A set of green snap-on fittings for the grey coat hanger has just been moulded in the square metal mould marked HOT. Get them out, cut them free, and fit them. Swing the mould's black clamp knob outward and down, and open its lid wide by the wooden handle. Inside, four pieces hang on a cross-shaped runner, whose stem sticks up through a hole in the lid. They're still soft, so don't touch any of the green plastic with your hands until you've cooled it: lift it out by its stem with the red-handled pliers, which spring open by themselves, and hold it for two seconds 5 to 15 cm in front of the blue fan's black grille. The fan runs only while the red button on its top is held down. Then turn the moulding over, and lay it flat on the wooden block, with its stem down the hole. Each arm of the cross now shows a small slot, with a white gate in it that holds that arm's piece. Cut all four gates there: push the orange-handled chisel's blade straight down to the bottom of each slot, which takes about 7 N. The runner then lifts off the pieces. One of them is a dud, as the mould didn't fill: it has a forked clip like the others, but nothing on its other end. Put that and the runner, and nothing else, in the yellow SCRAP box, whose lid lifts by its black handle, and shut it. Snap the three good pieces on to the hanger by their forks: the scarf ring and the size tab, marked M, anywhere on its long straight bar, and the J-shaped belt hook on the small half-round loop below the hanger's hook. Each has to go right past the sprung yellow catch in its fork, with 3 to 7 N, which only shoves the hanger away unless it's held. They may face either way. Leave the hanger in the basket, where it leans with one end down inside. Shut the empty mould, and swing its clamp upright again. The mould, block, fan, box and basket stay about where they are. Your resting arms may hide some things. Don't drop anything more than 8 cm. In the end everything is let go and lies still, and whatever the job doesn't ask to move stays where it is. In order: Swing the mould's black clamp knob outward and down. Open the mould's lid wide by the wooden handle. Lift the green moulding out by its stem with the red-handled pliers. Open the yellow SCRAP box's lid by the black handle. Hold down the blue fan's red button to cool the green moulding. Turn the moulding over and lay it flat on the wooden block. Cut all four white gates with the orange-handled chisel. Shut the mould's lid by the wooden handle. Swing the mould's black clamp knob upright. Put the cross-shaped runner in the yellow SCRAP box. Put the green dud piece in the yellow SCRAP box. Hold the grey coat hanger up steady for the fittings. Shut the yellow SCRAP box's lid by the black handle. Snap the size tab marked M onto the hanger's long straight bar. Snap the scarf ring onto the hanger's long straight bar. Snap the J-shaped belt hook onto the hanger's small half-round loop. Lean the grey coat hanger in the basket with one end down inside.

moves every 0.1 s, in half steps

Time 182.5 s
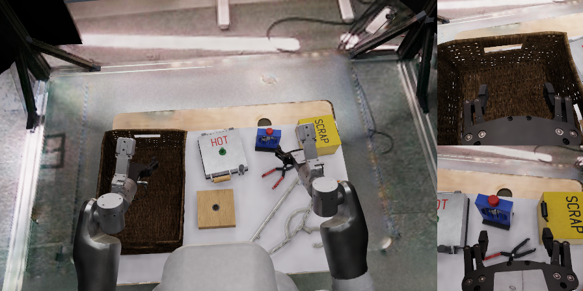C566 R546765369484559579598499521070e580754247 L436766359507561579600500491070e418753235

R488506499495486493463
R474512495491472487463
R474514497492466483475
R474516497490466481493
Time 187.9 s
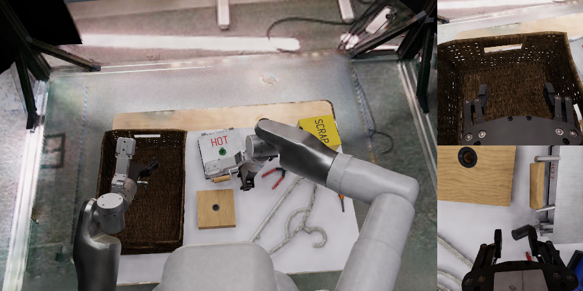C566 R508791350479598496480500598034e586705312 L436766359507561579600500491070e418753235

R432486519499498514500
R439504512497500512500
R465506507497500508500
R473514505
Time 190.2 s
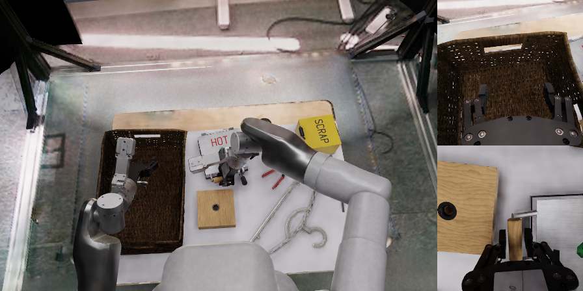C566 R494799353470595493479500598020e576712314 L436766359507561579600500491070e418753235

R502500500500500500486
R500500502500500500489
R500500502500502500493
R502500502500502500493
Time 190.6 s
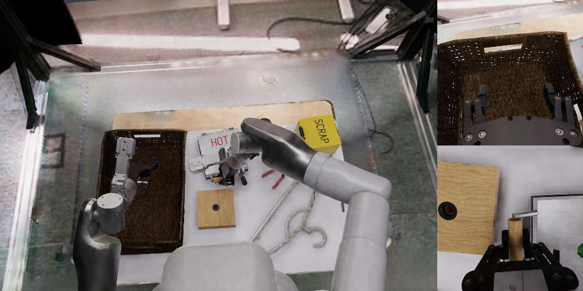C566 R494799353470595493479500598017e576712314 L436766359507561579600500491070e418753235

R502500502500500500493
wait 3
R500484504504502500490
R499468506508502503490
R499448512510500503490
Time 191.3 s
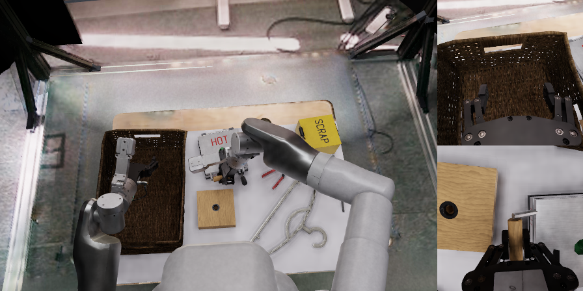C566 R494796354469595495479498598017e577711314 L436766359507561579600500491070e418753235

R498438518512500503490
R495428528516500504490
R495424536518500504490
R491418549520500504490
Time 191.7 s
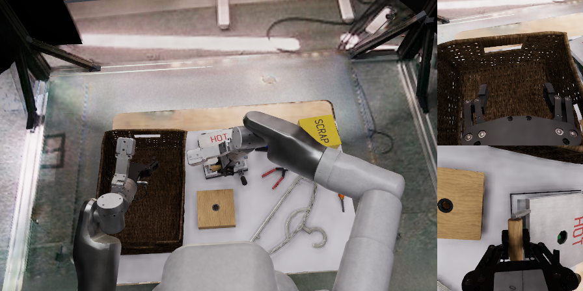C566 R493782359467594505479487597017e581705314 L436766359507561579600500491070e418753235

R490416561522500504490
R487420575524500504490
R484424585524502504490
R484442585522502504490
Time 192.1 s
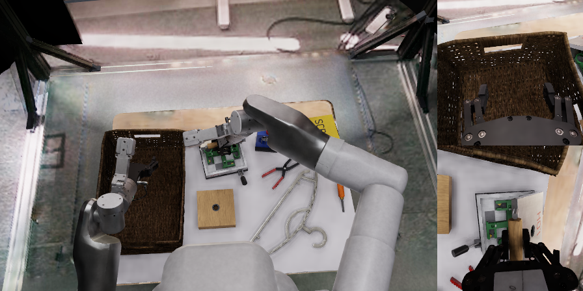C566 R490768370464592517479475594017e580700316 L436766359507561579600500491070e418753235

R486458579520502504490
R489470567516502504490
R490478565514502503490
R489482571514502501490
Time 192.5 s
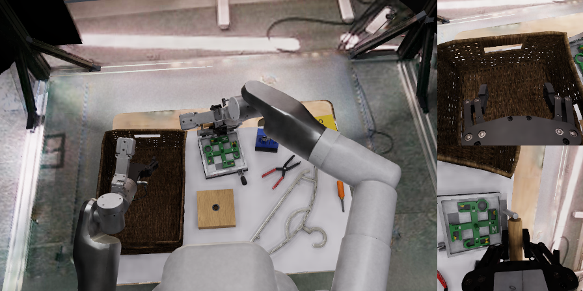C566 R486761386461588529480461590017e575698318 L436766359507561579600500491070e418753235

R490488563512502501490
R490494563512502501490e469510507
R490498563514502503490
R493500552510502503490
